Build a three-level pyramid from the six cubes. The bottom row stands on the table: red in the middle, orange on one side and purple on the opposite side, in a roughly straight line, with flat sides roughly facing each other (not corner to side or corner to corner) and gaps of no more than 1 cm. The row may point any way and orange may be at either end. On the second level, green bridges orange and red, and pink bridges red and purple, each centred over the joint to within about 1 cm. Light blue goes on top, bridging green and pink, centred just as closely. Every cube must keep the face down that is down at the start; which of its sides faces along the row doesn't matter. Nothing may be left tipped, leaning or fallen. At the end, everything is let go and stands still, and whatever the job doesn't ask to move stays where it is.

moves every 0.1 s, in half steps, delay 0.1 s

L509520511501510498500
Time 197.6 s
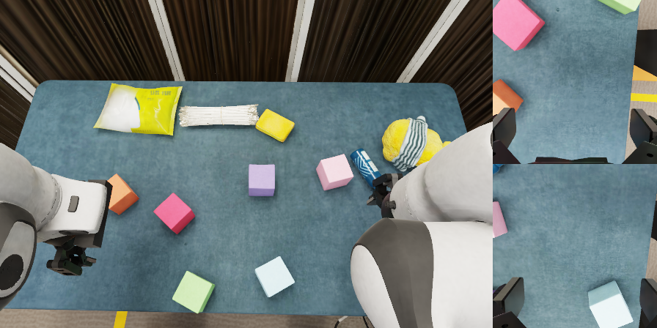C567 R551639276500600502502502400085e551556155 L426643274500600498499498400085e426555158

L517538523503518500500
L525558532503528500500
L530576536501532498500
L530584539500534500500
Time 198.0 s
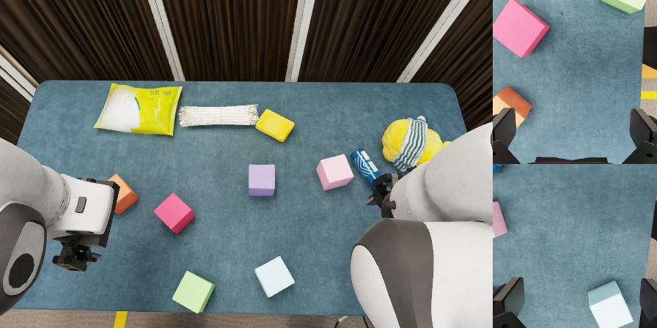C567 R551639276500600502502502400085e551556155 L428646277500600500491500400085e426554161

L529586540498534499500
L529584540498534499500
L529582540497534500500
L529582540497534500500
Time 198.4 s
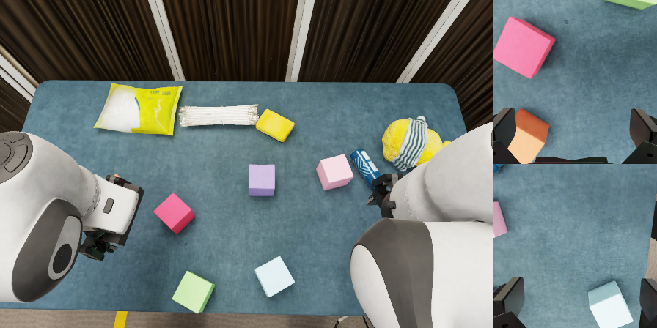C567 R551639276500600502502502400085e551556155 L433656282500600501475501403085e425550170

L527582542497534500500
L526580543497534500500
L525580545497534500500
L523578546497534500500
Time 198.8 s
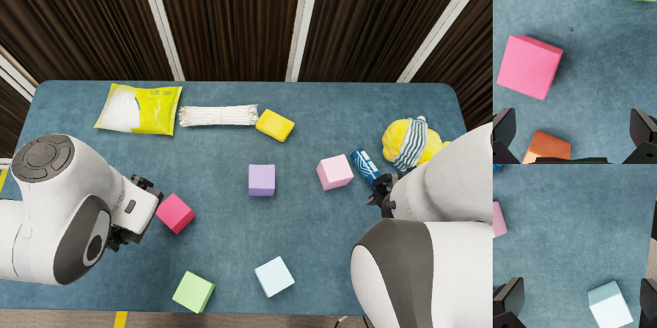C567 R551639276500600502502502400085e551556155 L437665286500600500462500408085e425548181

L525580548497534500500
L525580548497534500500
L525582548499534502500
L517562538499526502500
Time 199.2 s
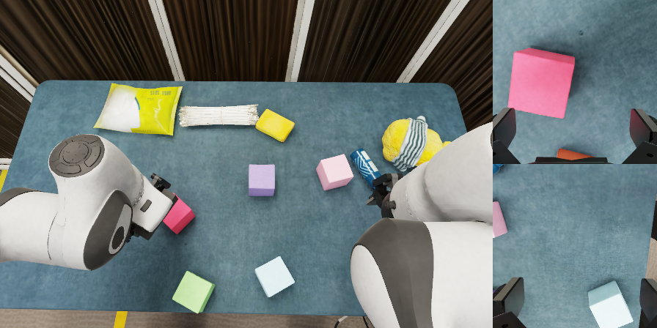C567 R551639276500600502502502400085e551556155 L441676292500600500446500416085e426547195

L515560534499520502500
L512556532500516500500
L511552530500514500500
L509550526500512500500
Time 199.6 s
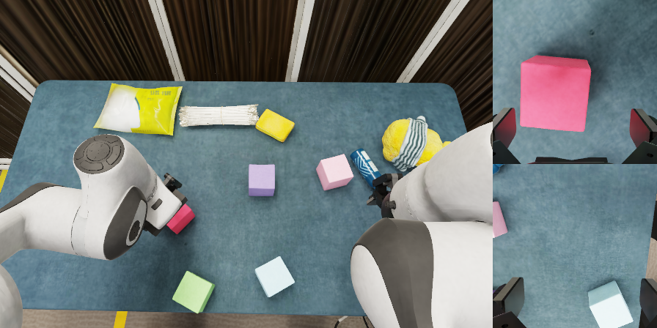C567 R551639276500600502502502400085e551556155 L444683295500600500439500421085e428548204

L509546523499510502500
L507540522499508502500
L507536519500508500500
L506532518500508500500
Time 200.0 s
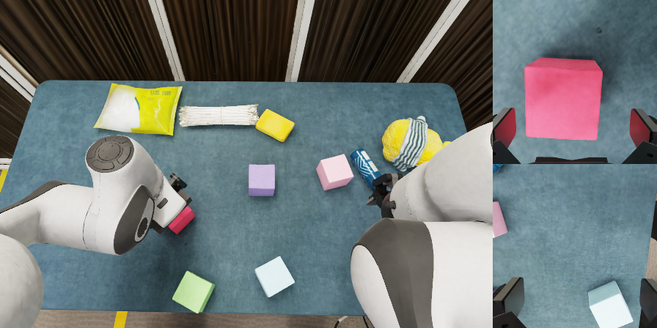C567 R551639276500600502502502400085e551556155 L445688297500600500436500424085e429549210

L506532518500508500500
L507532516500506500500
L507528514
L505522512
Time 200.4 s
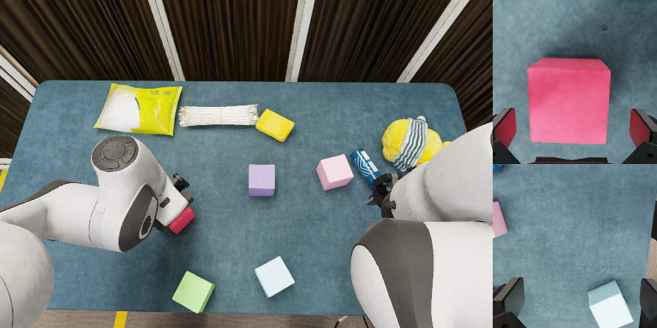C567 R551639276500600502502502400085e551556155 L446691299500600500434500425085e430550214

L503518508
L503514508
L502512507
L502512507
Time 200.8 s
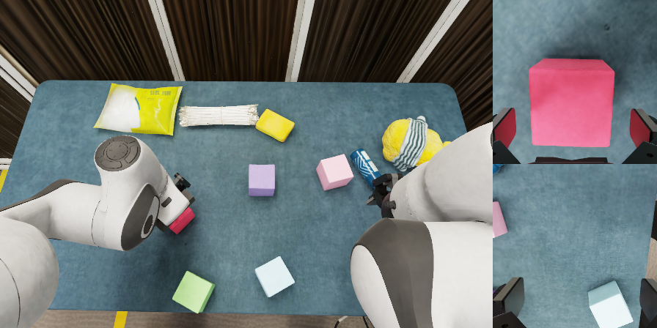C567 R551639276500600502502502400085e551556155 L446692299500600499433500425085e430551215

L502512507
L500510506
L500506503
hold
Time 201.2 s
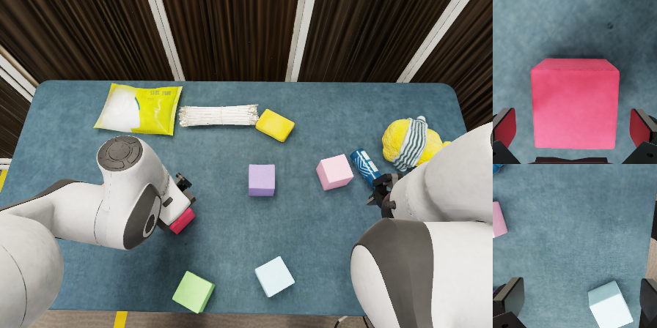C567 R551639276500600502502502400085e551556155 L446694300500600500432500426085e430551217

hold
L498496499
L498496499
L498496499
L498496499
L498496499
L500496497
L500496497
L500496497
L499516502
L499536504503502500500
L500552506
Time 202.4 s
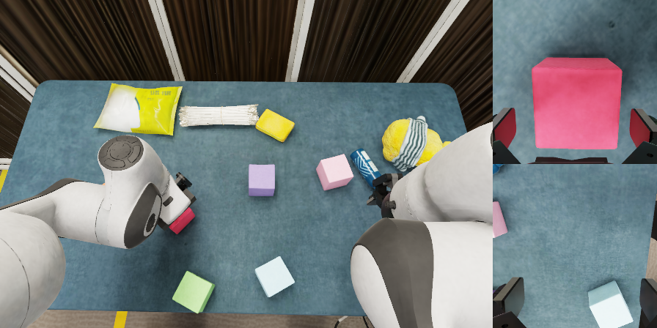C567 R551639276500600502502502400085e551556155 L446694300500600500432500426085e431551218

L500566503
L498562499
L498552496
L498536496
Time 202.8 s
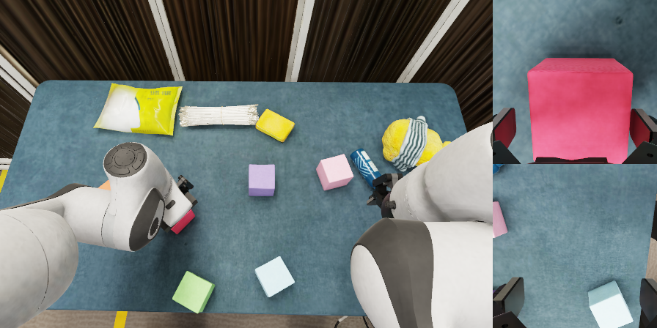C567 R551639276500600502502502400085e551556155 L446700301501600501432501427085e432553223

L498522496497500500500
L498514496497500500460
L498510496499500502460
L498510496497500500460
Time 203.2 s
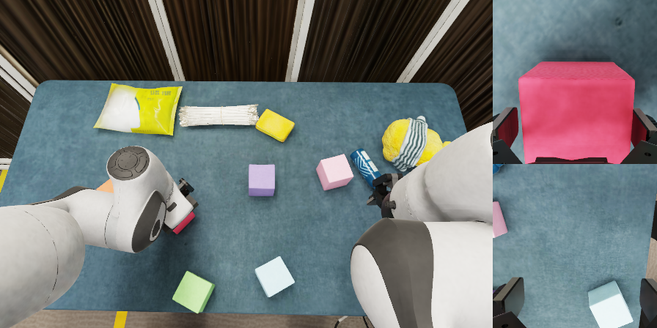C567 R551639276500600502502502400085e551556155 L446703301500600500432501427077e432554225

L498508493497500500467
L507488501497492500476
L518468507497484500479
L537464518497472500479
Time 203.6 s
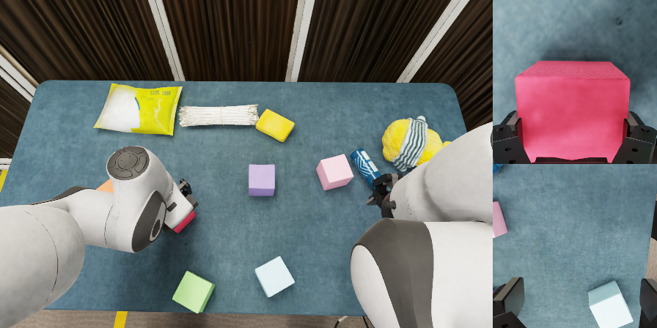C567 R551639276500600502502502400085e551556155 L446702301500600501432501426062e432554225

L553466527497464500479
L565474532497458500490
L568484535494456500490
L567494536494454500490
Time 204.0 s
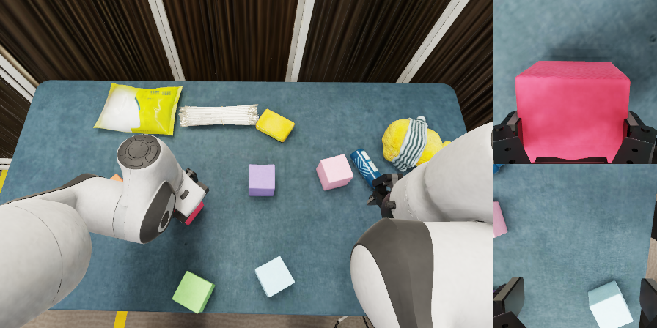C567 R551639276500600502502502400085e551556155 L453697306501600502444502417062e434554224

L565504540493454502490
L566512543493454502490
L564516545493454502490
L566518546493454502490
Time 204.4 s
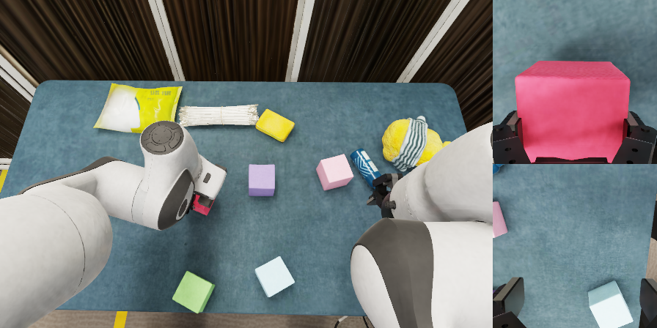C567 R551639276500600502502502400085e551556155 L462695310501600503460503408062e436555226

L565518548493454502490
L568518550493456502490
L568518550493462502490
L563518546493468502490
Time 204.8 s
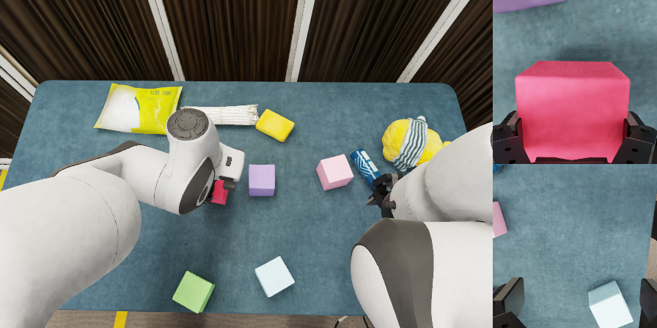C567 R551639276500600502502502400085e551556155 L473696318501600503482503402062e441559232

L555518540493474502490
L545516533493476502490
L529514522493482502490
L524520512493488502490
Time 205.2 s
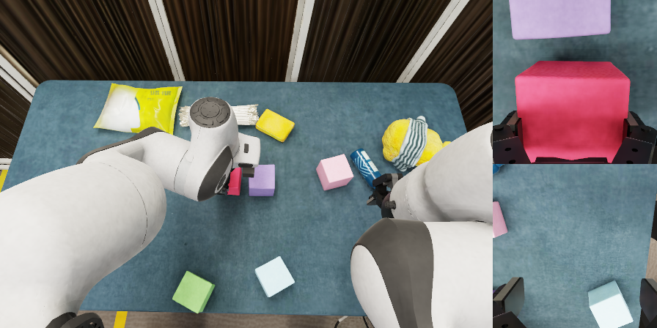C567 R551639276500600502502502400085e551556155 L481697323501600502493502400062e445562236

L517524504494492500490
L518526500494492500490
L518526497494492500490
L520526499494494500490
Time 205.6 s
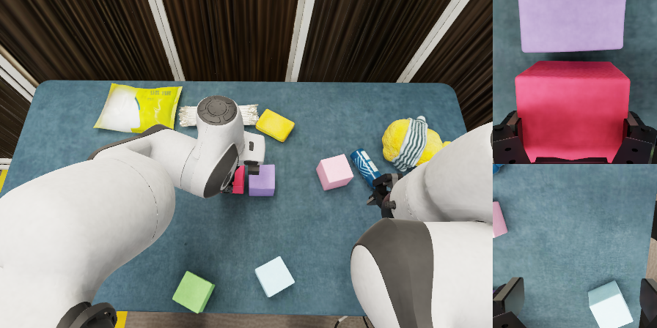C567 R551639276500600502502502400085e551556155 L483698324500600502494502400062e446564238

L521526500494494500490
L520524501497494500490
L517520502497494500490
L513516503497494500490
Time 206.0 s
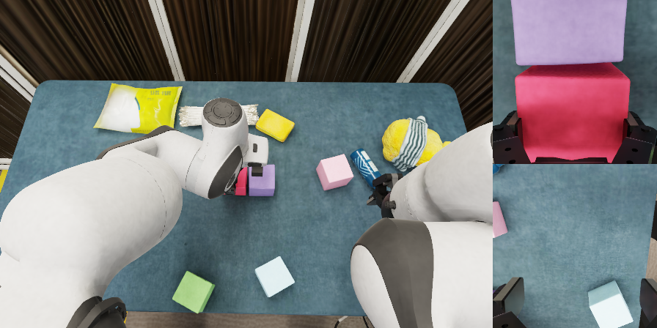C567 R551639276500600502502502400085e551556155 L485700324500600501494501400062e447565239

L510512503497494500490
L507510504498494499490
L506510502497494500490
L506510502497494500490
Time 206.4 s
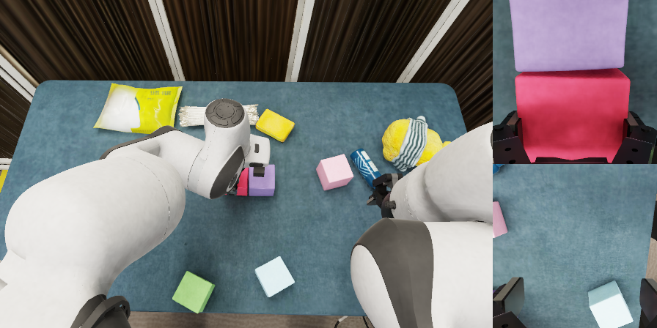C567 R551639276500600502502502400085e551556155 L486701324500600501494501400062e448566239

L506510502497494500490
L504508501
L504504498
L504500498
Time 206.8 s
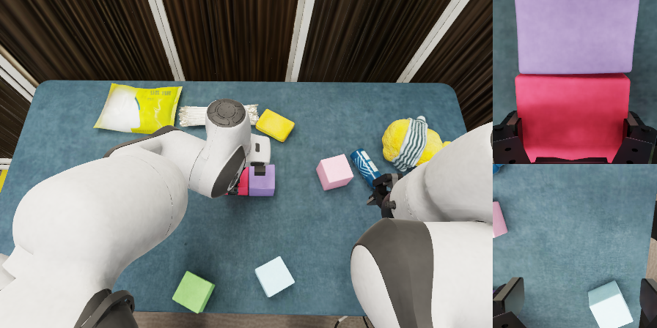C567 R551639276500600502502502400085e551556155 L486702324500600500497500400062e448567240

L503498497
L501498496
L501498496
hold
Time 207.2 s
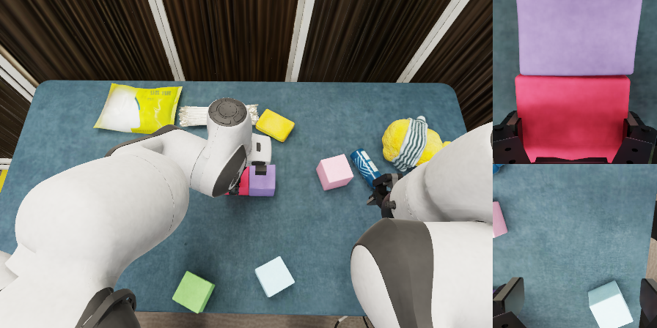C567 R551639276500600502502502400085e551556155 L486702324500600500497500400062e449567241

hold
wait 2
L497502500501500498514
L494508500
L494508500501500498507
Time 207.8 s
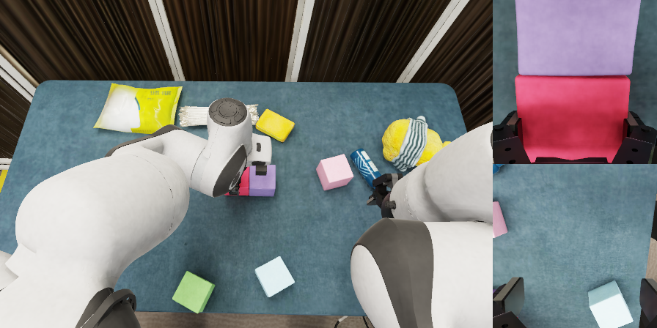C567 R551639276500600502502502400085e551556155 L487702324500600499498499400065e449567241

L494510500
L494508500
L494508500
L494506500501502498517
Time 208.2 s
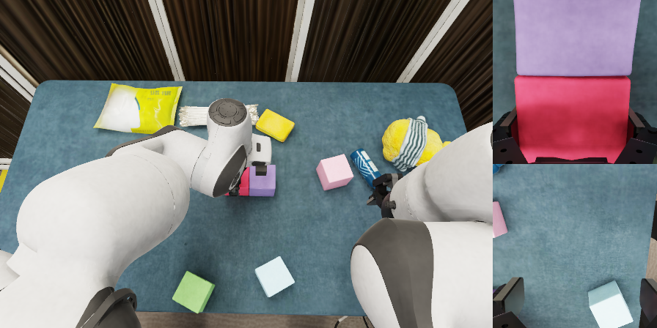C567 R551639276500600502502502400085e551556155 L487703324500600499498499400068e449567241

L493506499501502498517
L496466499501502498513
L496424499501502498505
L470416495501494498500
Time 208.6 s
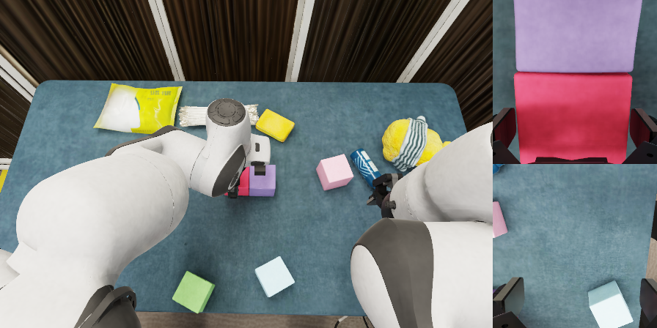C567 R551639276500600502502502400085e551556155 L486703324500600499498499400085e448567240

L439418488500484500500
L412434480500476500500
L417456474499478502500
L414472468499476502500
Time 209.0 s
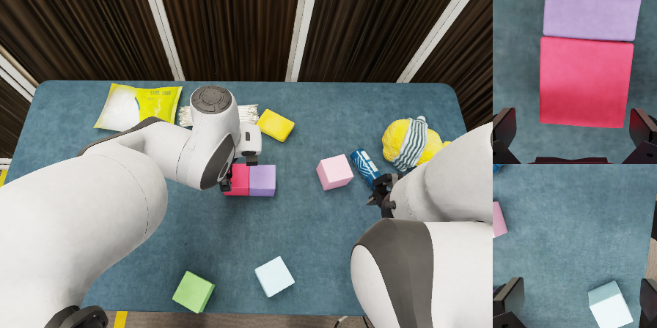C567 R551639276500600502502502400085e551556155 L479694326501600500505500400085e444562236

L415478467499474502500
L408480466499472502500
L427480471500478500500
L424480475500476500500
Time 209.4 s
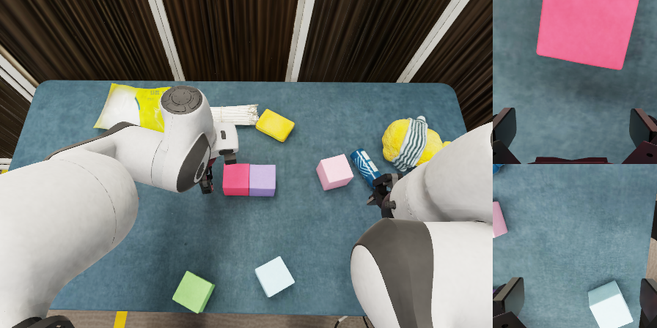C567 R551639276500600502502502400085e551556155 L467692323500600499517499401085e440559233

L422480475503474500500
L413480475503472500500
L430482477503478500500
L426482479504476498500
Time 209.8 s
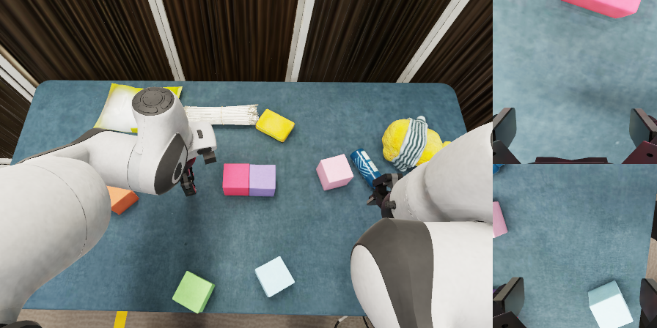C567 R551639276500600502502502400085e551556155 L456692322500600498527498404085e437558231

L423484479504474498500
L413486478506470500500
L432486481506476500500
L430488480506476500500
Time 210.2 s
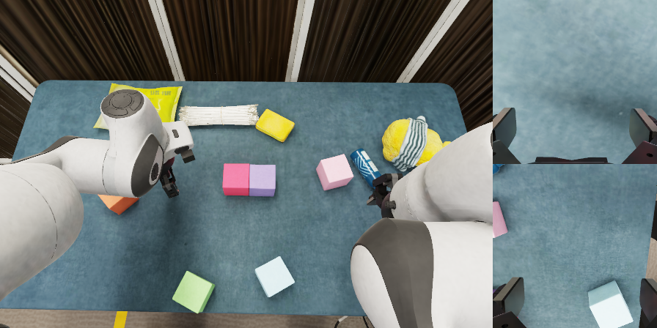C567 R551639276500600502502502400085e551556155 L443691320500600498540498408085e433556229

L428488480504474498500
L418488479503472500500
L432488481503478500500
L429490481504476501500
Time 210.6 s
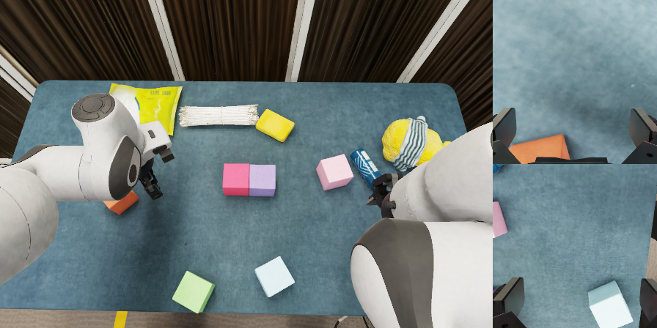C567 R551639276500600502502502400085e551556155 L431691318500600498550498414085e430555228

L426492481506474500500
L423494482506472500500
L435492484504476498500
L442494485504482498500
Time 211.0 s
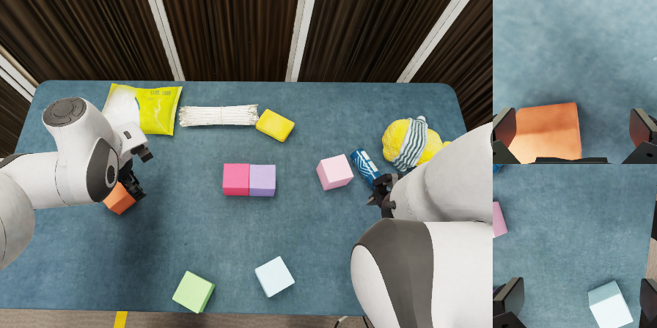C567 R551639276500600502502502400085e551556155 L419692317500600498560498420085e428555227

L454496486504488501500
L461498487504492501500
L467500490504494501500
L471500491503494500500
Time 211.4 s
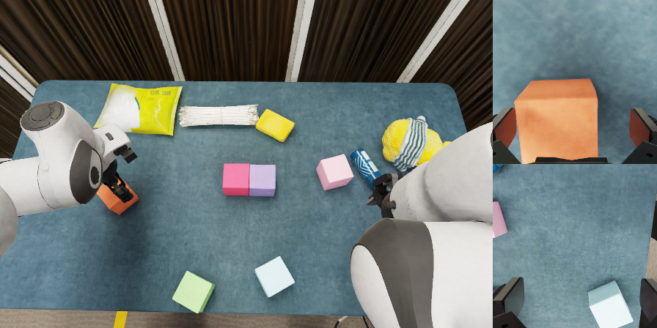C567 R551639276500600502502502400085e551556155 L411692315500600498566499425085e426555227

L475500492
L477500493
L478502495503498500500
L480502496
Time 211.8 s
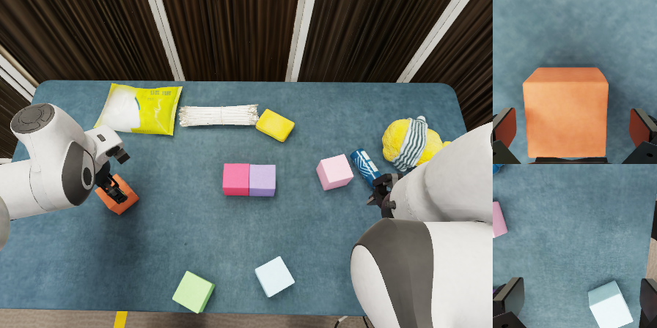C567 R551639276500600502502502400085e551556155 L408693315500600498568498427085e425555227

L480504496
L484504497
L489504498
L493504499
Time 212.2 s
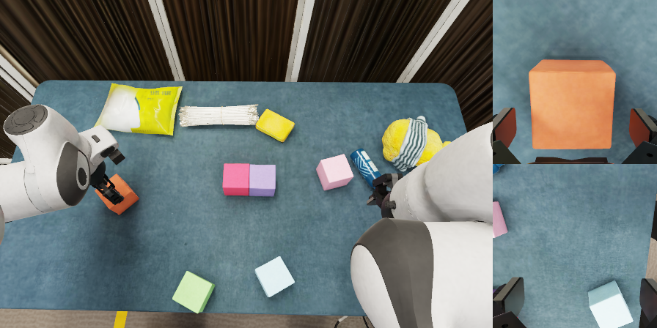C567 R551639276500600502502502400085e551556155 L406693314501600498569498428085e424555227

L496504499
L497502500
hold
hold
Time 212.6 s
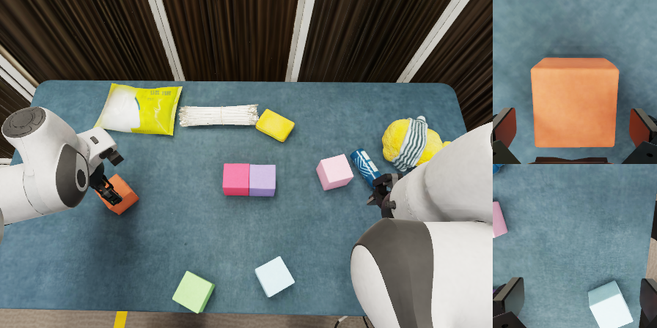C567 R551639276500600502502502400085e551556155 L405693314500600499569499427085e424555227

hold
hold
hold
hold
hold
